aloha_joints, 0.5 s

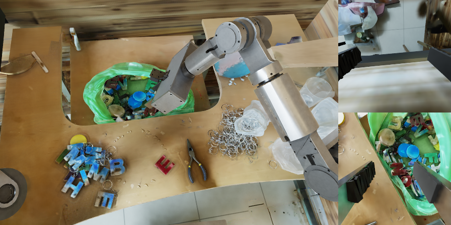R joints 145 -98 -96 -47 14 88 -36, 530 24 147, 10 43 -90, 91 -41 -9, 54. L joints 37 95 -111 -102 49 143 -56, 414 536 229, 1 0 -100, 100 -1 1, 96. Camera 194 68 749, 42 -12 -90, -9 -99 10
[0.647, 1.656, -1.930, -1.786, 0.847, 2.499, -0.974, 1.00, 2.525, -1.713, -1.683, -0.820, 0.244, 1.538, -0.625, 0.56]

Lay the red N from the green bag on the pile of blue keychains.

[0.647, 1.656, -1.930, -1.786, 0.847, 2.499, -0.974, 0.99, 2.498, -1.664, -1.618, -0.749, 0.350, 1.479, -0.746, 0.57]
